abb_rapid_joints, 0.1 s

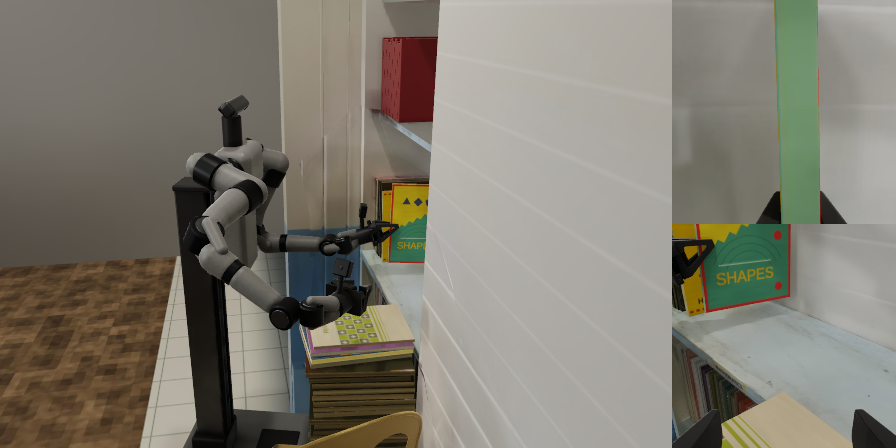R joints 20 85 6 -92 84 -30 -81, 416 -359 204, 41 91 0, 91 -41 -1, 50. L joints 30 4 -9 -120 -10 -15 11, 491 168 181, 95 14 29, 14 -99 3, 11. Camera 523 -1743 883, -12 93 -34, 99 12 0
T_ROB_R: MoveAbsJ [20.0,84.9,5.6,-91.9,83.6,-30.4,-81.2], vmax, fine, tool0;
T_ROB_R: g_MoveTo 49.6;
T_ROB_L: MoveAbsJ [29.7,3.8,-9.2,-120.4,-10.0,-15.3,11.0], vmax, fine, tool0;
T_ROB_L: g_MoveTo 10.9;

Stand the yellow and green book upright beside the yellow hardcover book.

T_ROB_R: MoveAbsJ [19.9,84.8,5.6,-91.7,83.6,-30.3,-80.8], vmax, fine, tool0;
T_ROB_R: g_MoveTo 51.4;
T_ROB_L: MoveAbsJ [32.2,1.6,-4.2,-121.1,-9.3,-18.2,9.7], vmax, fine, tool0;
T_ROB_L: g_MoveTo 0.0;
